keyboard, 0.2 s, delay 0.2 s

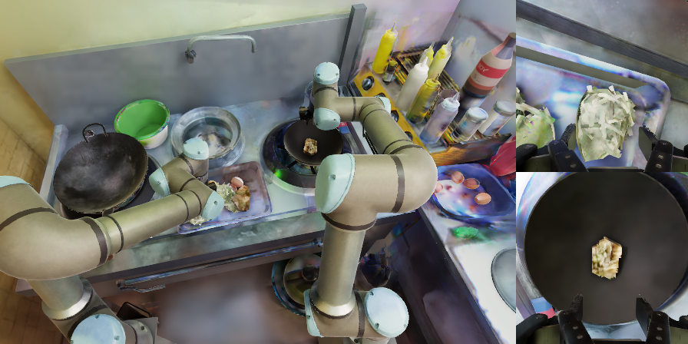R 208 903 853, 3 97 26, -99 0 10, 60. L -250 1014 545, -16 98 -9, -87 -18 -46, 69. Camera 1085, -2 83 56, 100 2 0

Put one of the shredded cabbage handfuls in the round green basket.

R> x1 L> f11 s1 x1
